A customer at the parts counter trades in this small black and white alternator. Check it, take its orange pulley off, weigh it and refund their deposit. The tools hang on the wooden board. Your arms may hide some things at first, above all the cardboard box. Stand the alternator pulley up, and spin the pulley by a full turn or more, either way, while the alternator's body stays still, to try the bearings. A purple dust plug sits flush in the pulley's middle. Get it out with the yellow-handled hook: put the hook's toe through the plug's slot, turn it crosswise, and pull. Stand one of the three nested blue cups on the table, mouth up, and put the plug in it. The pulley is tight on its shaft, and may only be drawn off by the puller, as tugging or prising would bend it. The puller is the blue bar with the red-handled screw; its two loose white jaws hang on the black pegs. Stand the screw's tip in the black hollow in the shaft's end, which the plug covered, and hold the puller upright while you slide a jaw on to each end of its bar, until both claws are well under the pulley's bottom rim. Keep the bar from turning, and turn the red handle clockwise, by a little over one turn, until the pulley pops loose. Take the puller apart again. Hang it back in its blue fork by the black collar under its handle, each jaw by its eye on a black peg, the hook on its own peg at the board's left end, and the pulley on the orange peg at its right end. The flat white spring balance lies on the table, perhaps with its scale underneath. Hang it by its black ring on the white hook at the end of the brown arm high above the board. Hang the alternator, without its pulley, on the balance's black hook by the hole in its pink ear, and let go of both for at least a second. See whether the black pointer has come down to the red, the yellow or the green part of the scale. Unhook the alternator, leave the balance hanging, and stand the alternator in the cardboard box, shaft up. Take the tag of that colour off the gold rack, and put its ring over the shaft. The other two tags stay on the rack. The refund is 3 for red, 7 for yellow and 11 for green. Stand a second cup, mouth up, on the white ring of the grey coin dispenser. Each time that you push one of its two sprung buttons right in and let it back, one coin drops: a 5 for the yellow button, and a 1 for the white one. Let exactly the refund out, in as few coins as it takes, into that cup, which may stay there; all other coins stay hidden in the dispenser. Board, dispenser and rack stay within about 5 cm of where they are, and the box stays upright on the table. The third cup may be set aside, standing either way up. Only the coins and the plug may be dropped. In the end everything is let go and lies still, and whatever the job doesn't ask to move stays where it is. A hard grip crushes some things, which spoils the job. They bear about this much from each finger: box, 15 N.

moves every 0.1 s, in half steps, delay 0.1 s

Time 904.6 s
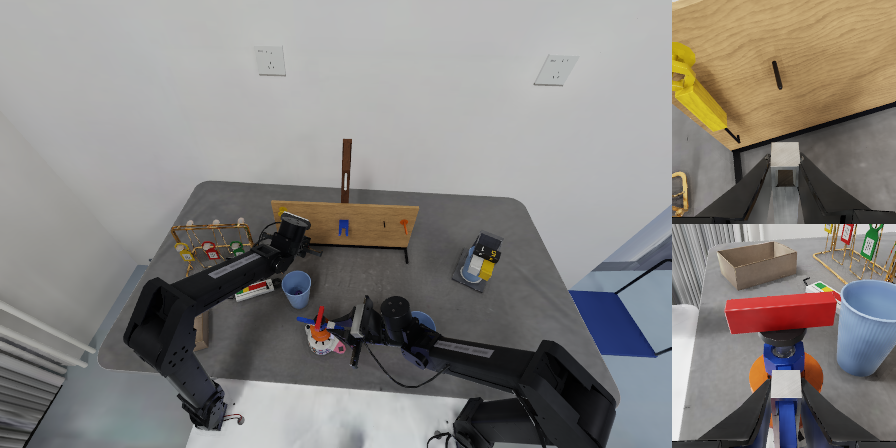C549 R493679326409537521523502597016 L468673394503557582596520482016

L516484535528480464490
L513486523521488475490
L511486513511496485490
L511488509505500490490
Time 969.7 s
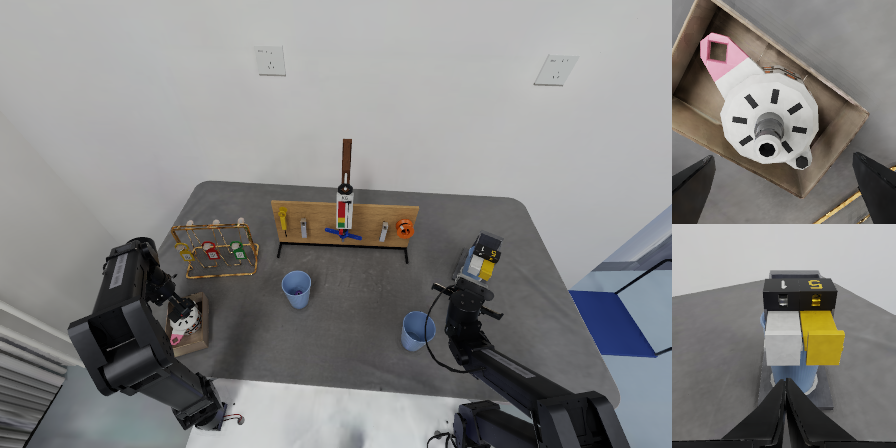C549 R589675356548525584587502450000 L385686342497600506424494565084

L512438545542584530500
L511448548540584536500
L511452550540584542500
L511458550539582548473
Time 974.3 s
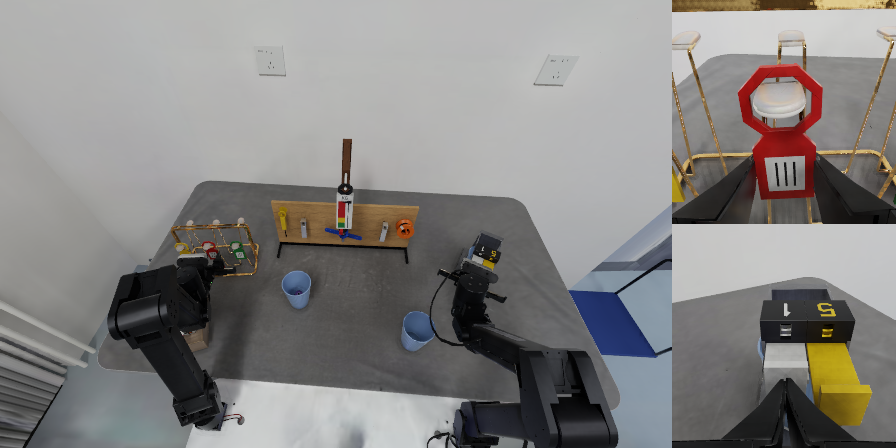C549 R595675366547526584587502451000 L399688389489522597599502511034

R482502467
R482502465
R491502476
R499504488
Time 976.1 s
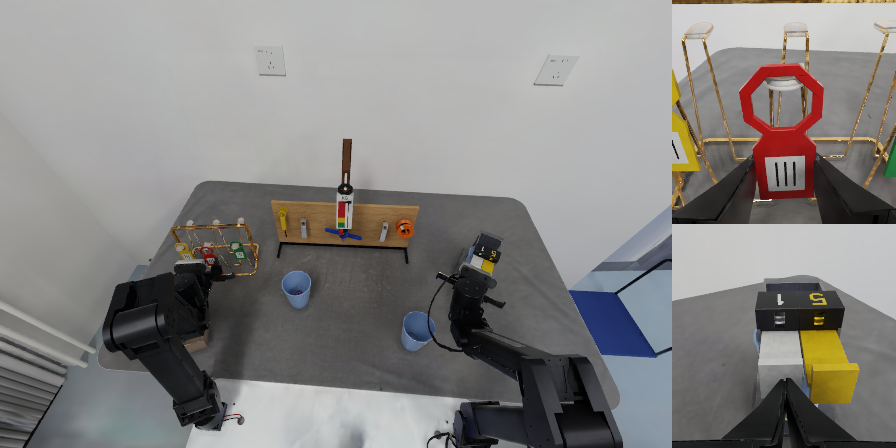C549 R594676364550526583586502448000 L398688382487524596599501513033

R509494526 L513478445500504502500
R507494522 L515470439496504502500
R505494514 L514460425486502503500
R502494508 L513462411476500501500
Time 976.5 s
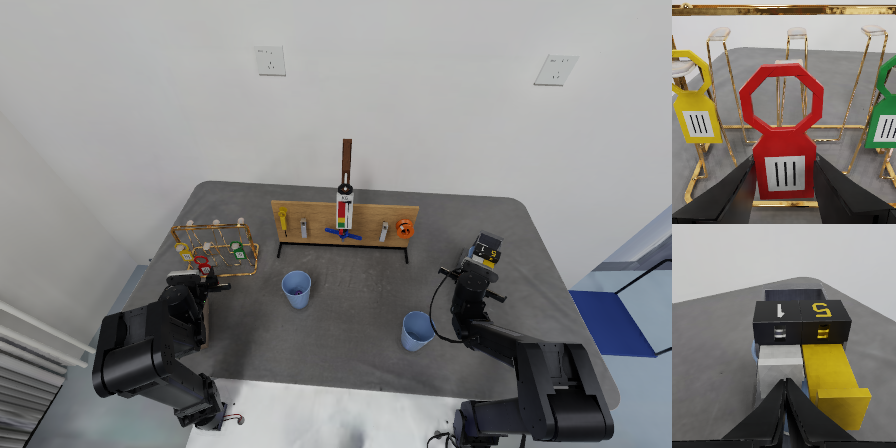C549 R596676368550526583585502448000 L399684372486524596599502514033

R498494506 L513464401466498500500
R498494506 L513476397458498498500
R492494494 L510478391450498499500
R483494481 L506478390446498497500
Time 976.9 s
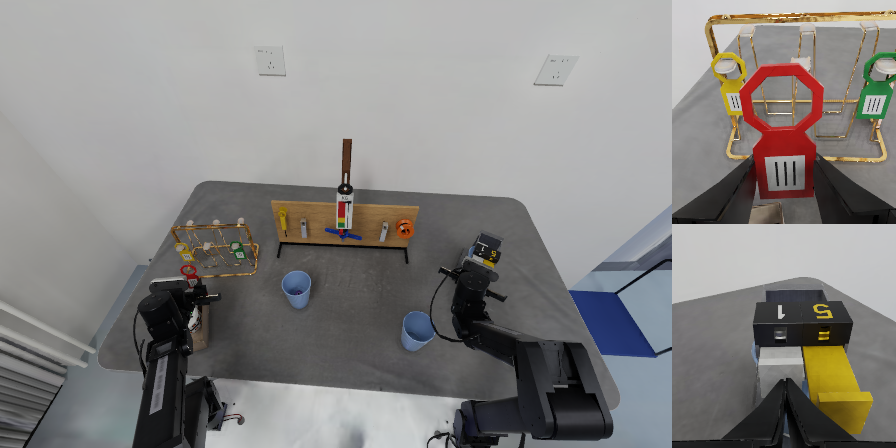C549 R596676368549526583586502449000 L399673353480540589598507519033

R478496471 L499486396436500497500
R480500467 L491492404430502498500
R482502465 L482510427426506496500
R482502465 L477522447426508496500
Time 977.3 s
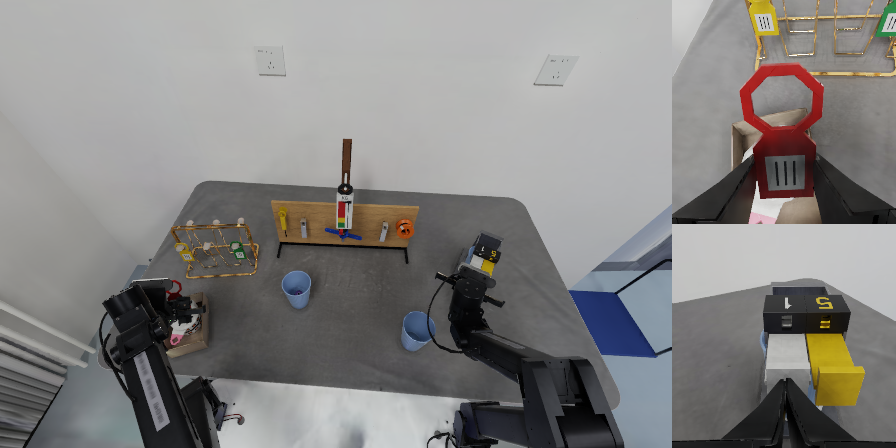C549 R592675363548524584587502450000 L396670335477573565597513519033

R491504476 L474536469428512494500
R499506488 L473538481429514492500
R502504496 L480542491433514489500
R502504496 L486540493437514487500
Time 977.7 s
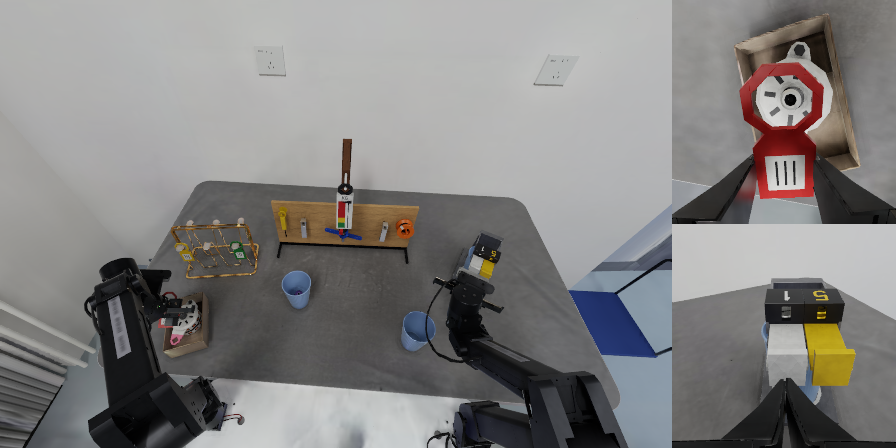C549 R591674360548524584587502450000 L390679330485596523599514507033

R502504496 L496530492449514485500
L503524490459512484500
L509512489473510487500
L510506491483508491500
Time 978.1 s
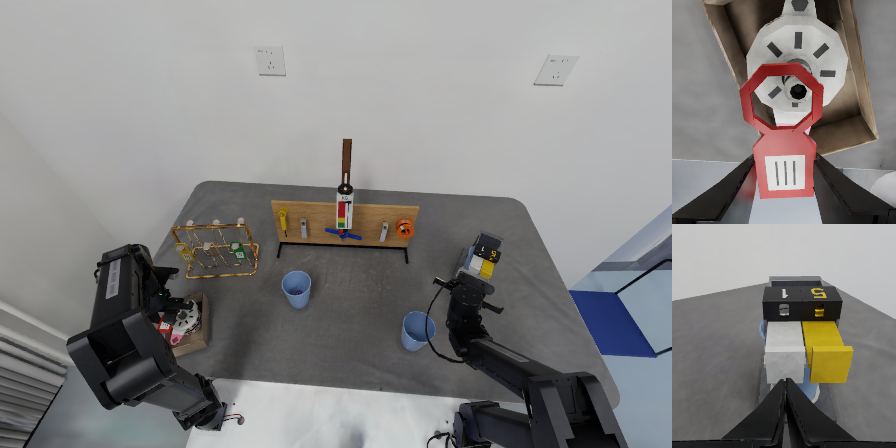C549 R591675360548525584586502450000 L388686328493599491600506496033

L508498498494504494500
L506498500
L506496502
L506496502
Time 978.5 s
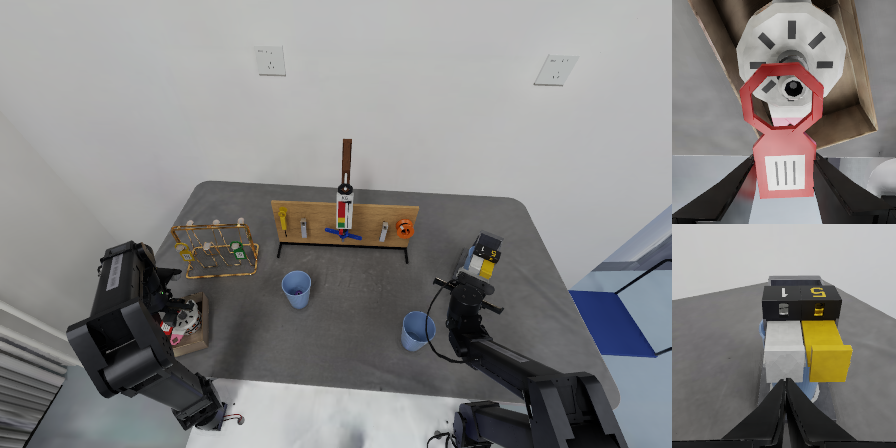C549 R591675359549525584586502450000 L388687327495599486600504494033

L506496502
L508496500
L506498502
L506498502
L504498502
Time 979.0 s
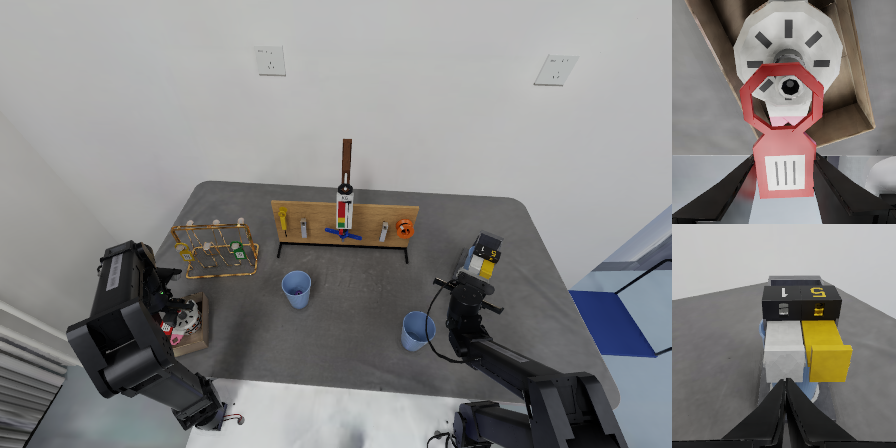C549 R591675359549525584586502450000 L388686327496599486600504494033

hold
hold
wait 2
R507500512 L500510502500504500500
R513500525 L500520502
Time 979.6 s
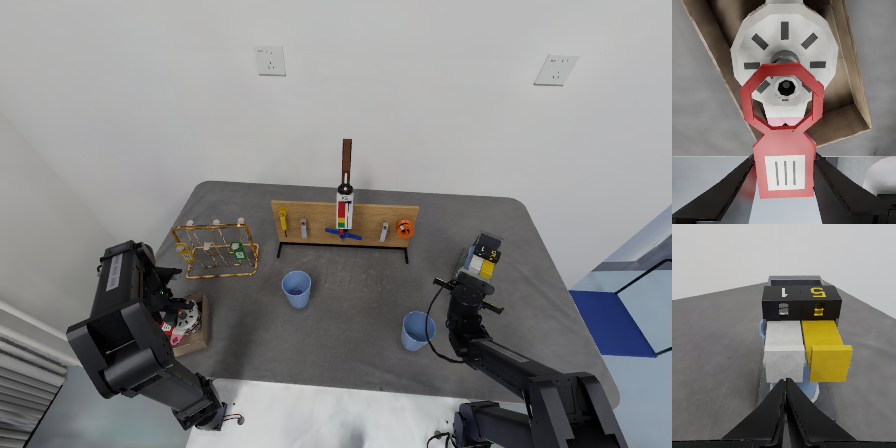C549 R591675359549525584586502450000 L389686327496599486600503494033

R516496533 L500528502500504500500
R516494533 L498530502
R514496531 L498532502
R514496529 L496534504
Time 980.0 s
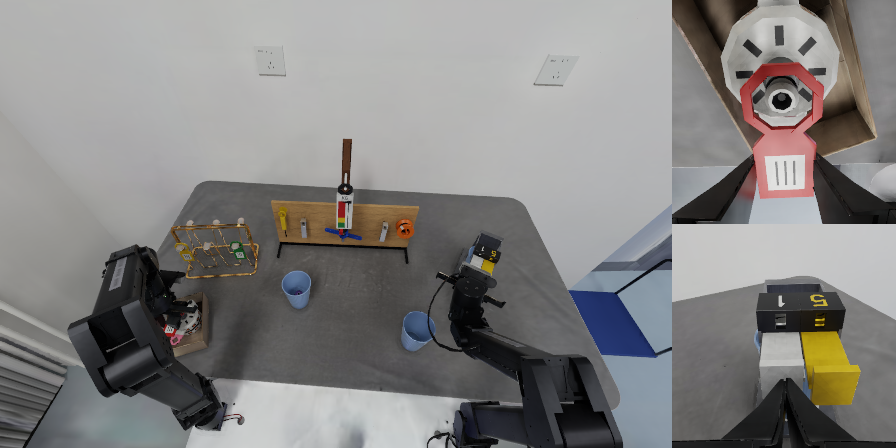C549 R594675365549525583586502448000 L389691327496599486600503491033

R511496523 L496536504
R509496520 L496538504
R505496514 L498526502
R500496508 L498512502
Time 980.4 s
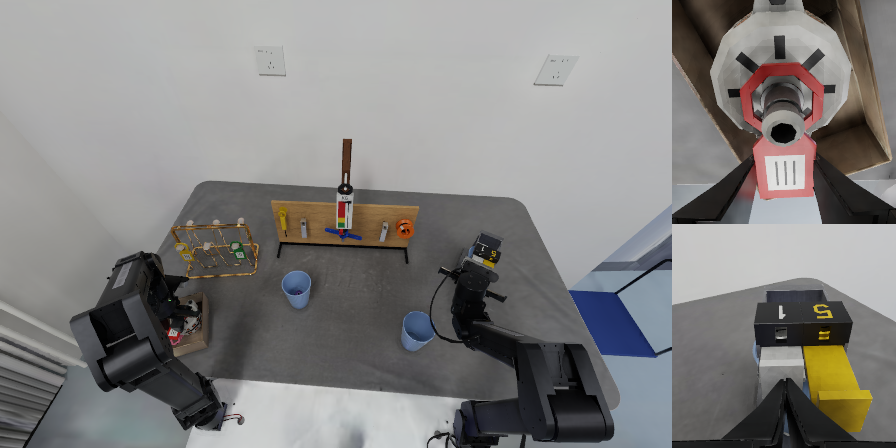C549 R596675368549525583586503449000 L389697328496599486600502491033

R498496506 L498504502500500500514
R498496506 L500504500500500500514
R500496506 L500502500500500500509
R498496506
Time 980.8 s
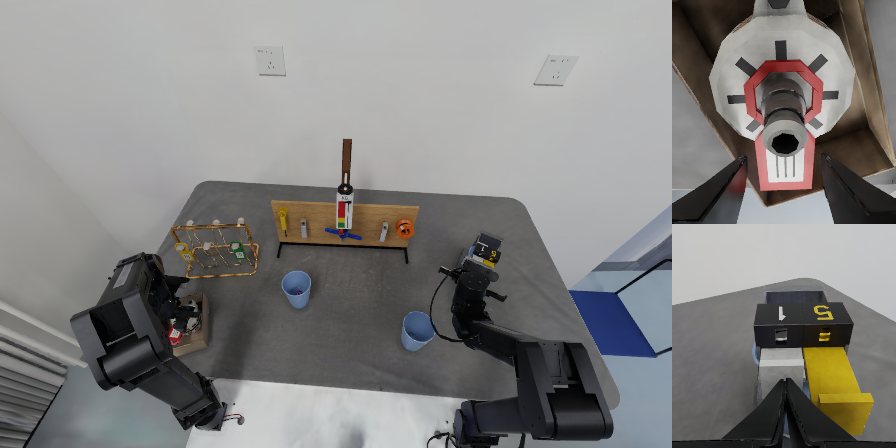C549 R597675368549525583586502449000 L389697328496599486600503491045

R500496504
R500496502
R491496490
R483498477
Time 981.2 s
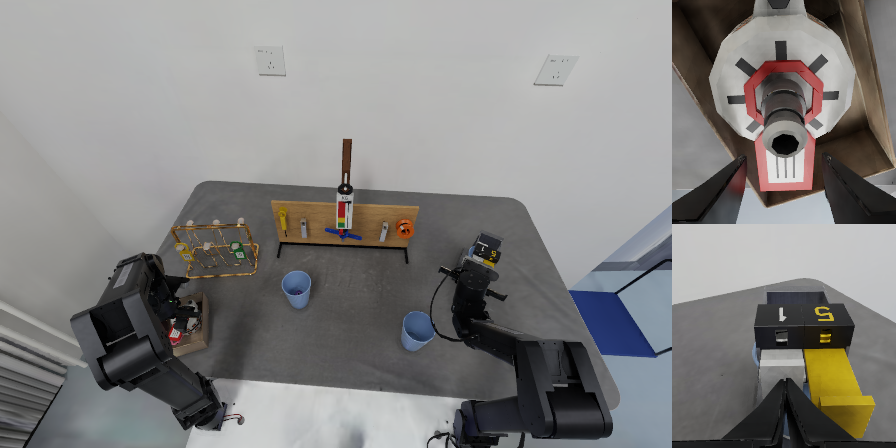C549 R596675368549525583586502449000 L389698328496599487600503491046

R478498469 L500476498
R482502465 L500452498
R484504463 L500434498
R484506463 L502432496
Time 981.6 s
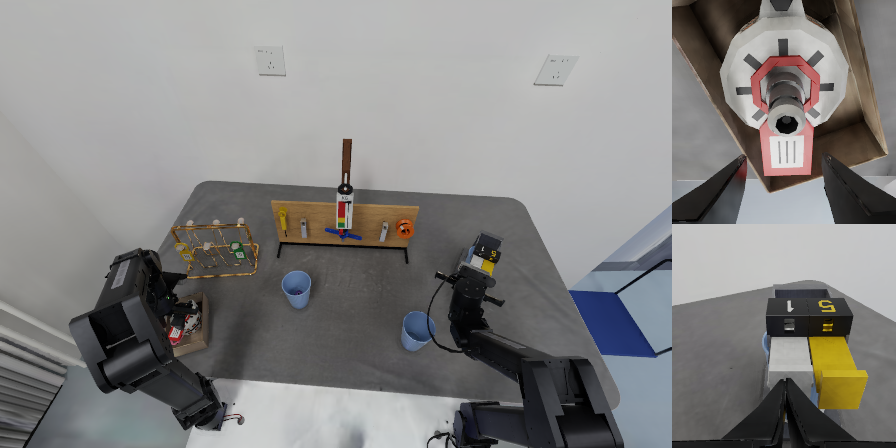C549 R592674364547524585587502451000 L389692328496599487600503491046

R493506474 L504458494
R499510486 L504484494
R502510492 L502498494
R502508492
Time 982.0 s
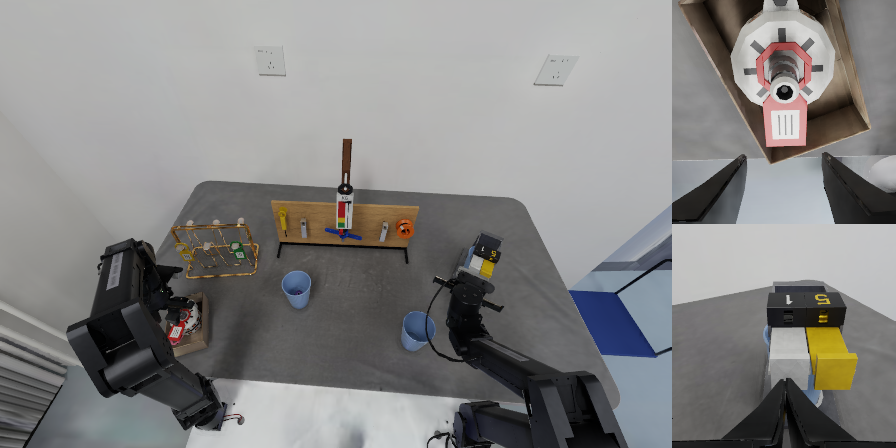C549 R591674360548523585587502451000 L389685328496599487600503491046

R504508494
R504508494
R502506496
R502504496
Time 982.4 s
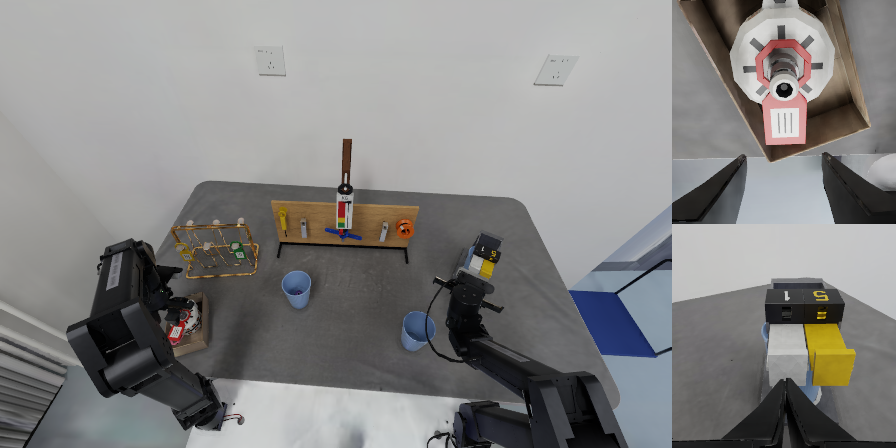C549 R591675360548524584587502450000 L389685328496599486600503491046

hold
hold
hold
hold
R489500483498500500540 L500484500500500500540
